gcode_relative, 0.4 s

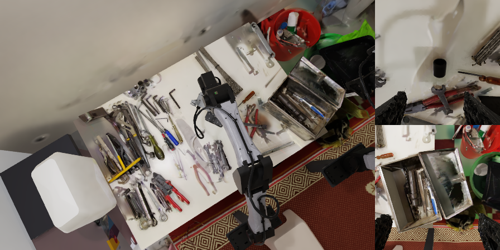R 274 -272 306, 44 1 -90, 0 -100 -1, 94. L 436 103 93, -9 -21 -97, 51 -85 14, 61. Camera 316 335 1032, 16 -10 -98, -53 -85 0

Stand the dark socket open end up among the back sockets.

T2 G91 G1 X3.8 Y-17.4 Z-41.1 A-0.4 B-1.0 C-0.2 S61.2
